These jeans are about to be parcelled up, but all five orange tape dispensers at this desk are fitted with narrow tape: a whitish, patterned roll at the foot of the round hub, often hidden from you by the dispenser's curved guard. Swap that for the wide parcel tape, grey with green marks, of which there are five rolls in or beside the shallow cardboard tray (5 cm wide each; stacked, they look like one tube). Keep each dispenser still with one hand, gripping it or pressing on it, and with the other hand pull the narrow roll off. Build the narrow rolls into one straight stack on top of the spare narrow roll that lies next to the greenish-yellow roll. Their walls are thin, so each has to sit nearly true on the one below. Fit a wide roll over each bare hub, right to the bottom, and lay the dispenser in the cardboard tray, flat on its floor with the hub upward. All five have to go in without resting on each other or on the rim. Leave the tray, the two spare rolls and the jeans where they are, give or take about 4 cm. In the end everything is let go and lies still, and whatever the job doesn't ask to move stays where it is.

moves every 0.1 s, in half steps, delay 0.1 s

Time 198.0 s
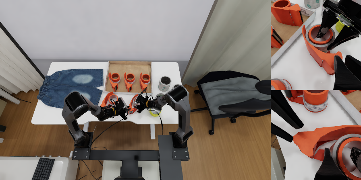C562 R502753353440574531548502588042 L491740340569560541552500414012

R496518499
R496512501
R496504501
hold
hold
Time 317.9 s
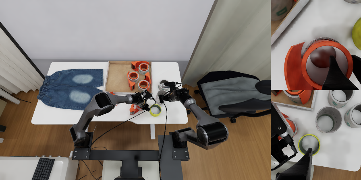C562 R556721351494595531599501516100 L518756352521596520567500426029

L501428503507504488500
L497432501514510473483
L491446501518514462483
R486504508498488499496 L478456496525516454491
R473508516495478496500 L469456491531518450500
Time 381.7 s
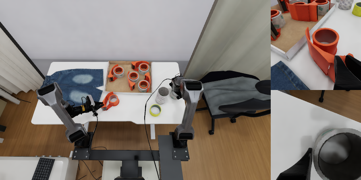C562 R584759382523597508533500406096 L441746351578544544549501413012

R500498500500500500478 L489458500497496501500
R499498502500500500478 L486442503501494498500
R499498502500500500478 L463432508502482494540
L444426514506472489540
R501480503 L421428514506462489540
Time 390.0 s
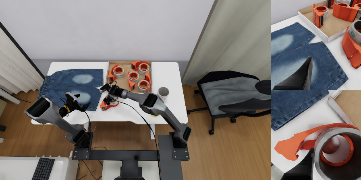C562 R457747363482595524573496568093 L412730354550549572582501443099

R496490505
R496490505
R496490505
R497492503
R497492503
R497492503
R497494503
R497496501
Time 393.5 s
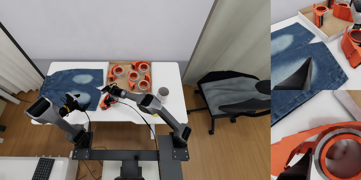C562 R457758364484597518573500569100 L412730354550549572582501443099

R503480499
R500460500
R500438500
R498418499501498503500
R491430490503482510500
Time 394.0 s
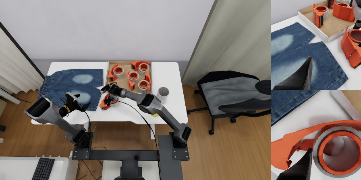C562 R458755364486598517573499568100 L412730354550549572582501443099

R484452479502466513500
R479478465506446519460
R477496458508434524460
R480500463514436524460
R482494472516444525472
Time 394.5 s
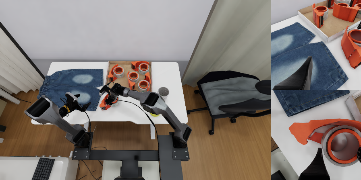C562 R455747359473595513550503587060 L412730354550549572582501443099

R488490485516462521485
R492488493513474516495
R494488498509488510500
R496490501506496507500
R496492501502498505500
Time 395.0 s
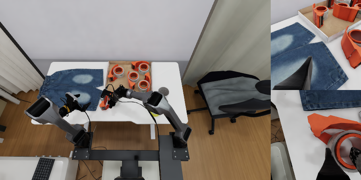C562 R454747355461592511528500596039 L412730354550549572582501443099

R496492501
R497492501
R497494501
R499496502
hold
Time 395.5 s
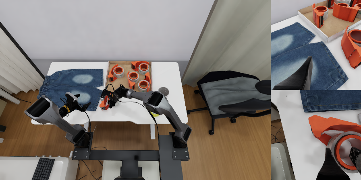C562 R454746355459591512527500596039 L412730354550549572582501443099

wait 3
R497506501500506500500
R494512504500512500500
R494522504500514500500
R496532505500514500500
R496544501500508500500
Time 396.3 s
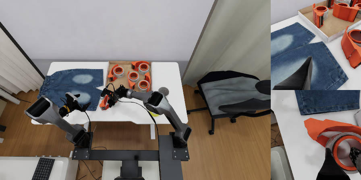C562 R453746357459590514532500595039 L412730354550549572582501443099

R496552494
R496552492
R497546490
R497532490
R497520490
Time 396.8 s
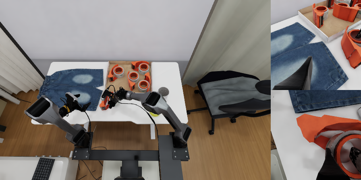C562 R453753358459590516536500593039 L412730354550549572582501443099

R497514490
R497512490
R497510490
R498506493
R499502497499498497462
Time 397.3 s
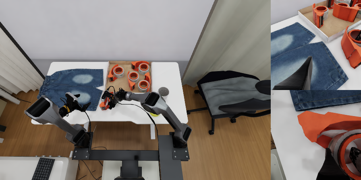C562 R453755357459590516536500593039 L412730354550549572582501443099

R500500500501500498462
R502500501500500500477
R501500503500500500482
R501500503500500500482
R501500503500500500482
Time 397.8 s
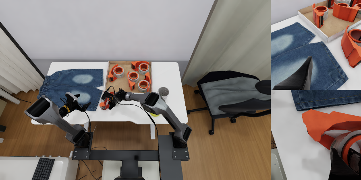C562 R453756356459590515535500594019 L412730354550549572582501443099

R502482501
R502462501
R504434501
R501404503
R489384524505504508490
R478376543510508514490
R483394592511522517490
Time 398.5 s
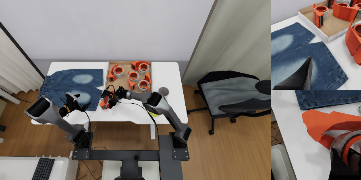C562 R454747356462592513535501594019 L412730354550549572582501443099

R496416628510532514490
R522450655505542508490
R543484661503546503490
R551506634499540497490
R549514605499534497490
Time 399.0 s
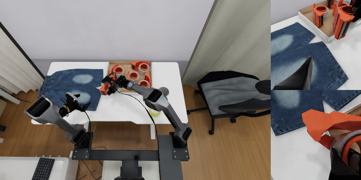C562 R456739380463590524555500583019 L412730354550549572582501443099

R538506571499524497490
R523496549502516501490
R506482530503508503490
R499472521507504505490
R496468518507504505490
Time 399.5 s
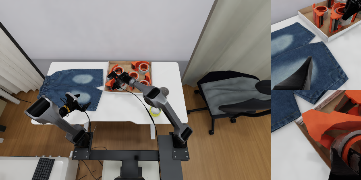C562 R463746390470592525566501575019 L412730354550549572582501443099

R495468515507502505490
R495466515506502507490
R495468515506502507490
R495472513507502505490
R494474511505500504490
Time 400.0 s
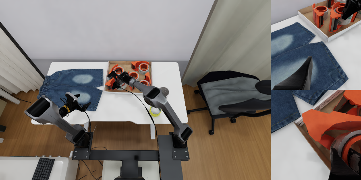C562 R463746391470592526567500575019 L412730354550549572582501443099

R495480507
R498488506
hold
hold
hold
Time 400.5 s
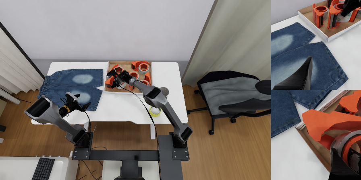C562 R462742392469591528567500574019 L412730354550549572582501443099

hold
R501520503500496500490
R502536505498490499490
R502554505498492499490
R501570504
R499568502
R498562499
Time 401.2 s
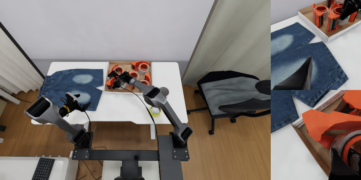C562 R463747393468591527564500577019 L412730354550549572582501443099

R499544497
R501528498
R501518496
R501514496
R501514496
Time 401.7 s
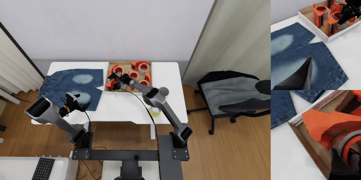C562 R462754393468591527564500577019 L412730354550549572582501443099

R501512496
R501512496500500500520
R501510498500500500520
R501506498500500500516
R504508495
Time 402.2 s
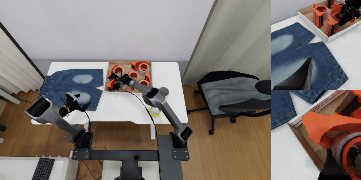C562 R462754394466590528564500577037 L412730354550549572582501443099

R507508494
R505508493
R504508495
R503502497
R503500497
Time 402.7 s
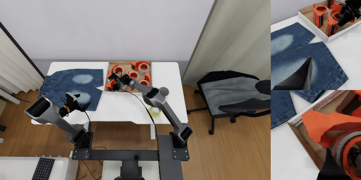C562 R462755393467590528564500577038 L412730354550549572582501443099

R501480496
R501462496
R512442502
R521430508498504499500
R555420518500510500540
R586414527500516500540
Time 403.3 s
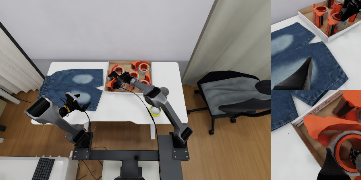C562 R464746393468591527564500577045 L412730354550549572582501443099

R618414528498522499540
R633416525498526499529
R643424512496528499516
R645428500496528499505
R646432485498528499500
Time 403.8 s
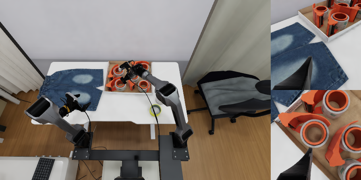C562 R488727399472590533575499566099 L412730354550549572582501443099

R645436476498528499500
R645444464498528499500
R643448459500530500500
R642456443500530500500
R640462436500530500500
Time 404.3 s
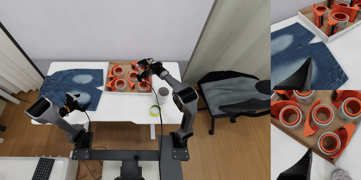C562 R519714392479591536586500551100 L412730354550549572582501443099

R634472424500530500500
R631478416500532500500
R622490404502532501500
R616500398502532501500
R607514388502532501500
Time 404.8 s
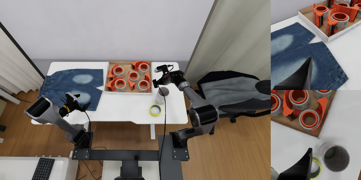C562 R546708373487591539595500531100 L412730354550549572582501443099

R600522383500534500500
R588534383500534500500
R575540387502532501500
R557544402502526501500
R545542418502522501500
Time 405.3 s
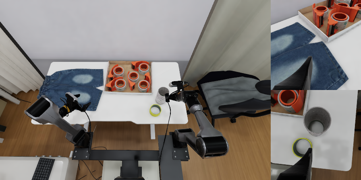C562 R565713348496591542600500509100 L412730354550549572582501443099

R529532445502516501500
R520522463500512500500
R510512484500506500500
R504504495
hold
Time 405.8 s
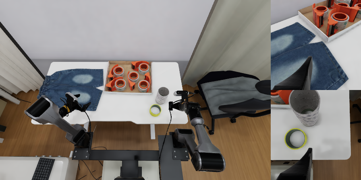C562 R570718338500591542600500500100 L412730354550549572582501443099

hold
hold
hold
hold
hold
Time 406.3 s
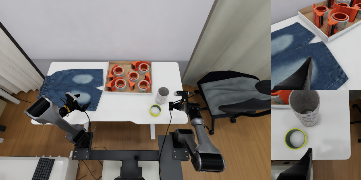C562 R570718338500591542600500500100 L412730354550549572582501443099

hold
hold
hold
hold
hold
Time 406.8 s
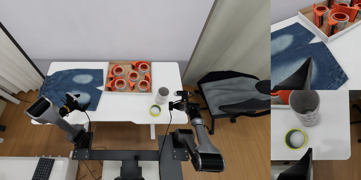C562 R570718338500590543600500500100 L412730354550549572582501443099

hold
hold
hold
hold
hold
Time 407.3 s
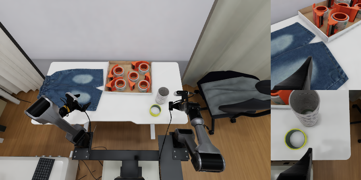C562 R570718338500590543600500500100 L412730354550549572582501443099

done
